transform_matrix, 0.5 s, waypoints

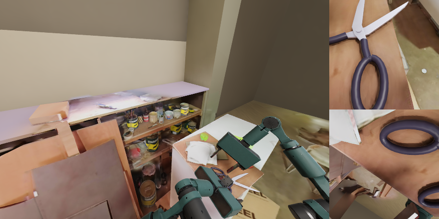R 531 -276 68, 1 52 -85, -57 -70 -44, 86. L 419 -265 53, 29 -76 -58, -94 -35 -1, 85. Base. Camera 152 -1 555, 89 0 -45, 0 -100 -1
right matrix: 0.823 -0.568 0.014 0.531 -0.491 -0.699 0.521 -0.276 -0.286 -0.435 -0.854 0.068; gripper: 0.086
left matrix: 0.201 -0.935 0.291 0.419 -0.547 -0.353 -0.759 -0.265 0.813 -0.006 -0.583 0.053; gripper: 0.085
base: 0.000 0.000 0.000

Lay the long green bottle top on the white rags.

left matrix: 0.272 -0.936 0.222 0.499 -0.703 -0.351 -0.618 -0.110 0.657 0.012 -0.754 0.083; gripper: 0.086
